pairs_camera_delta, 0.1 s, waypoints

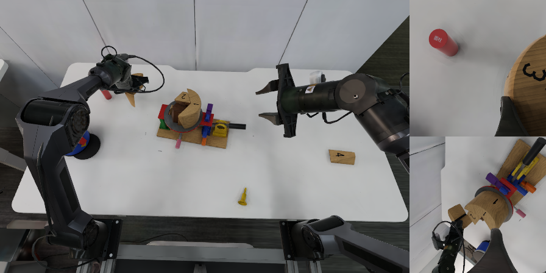R 152 -85 534, -49 -7 87, 17 97 17, 50. L -300 -186 802, -24 4 97, 94 -23 24, 37. Camera 765, 2 -44 -90

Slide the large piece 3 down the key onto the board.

R: position x=+0 y=+0 z=+0 rotation rx=-0.5 ry=-0.5 rz=+0.1 grip=+1 | L: position x=+23 y=+4 z=-30 rotation rx=+0.0 ry=-1.0 rz=-0.6 grip=-37
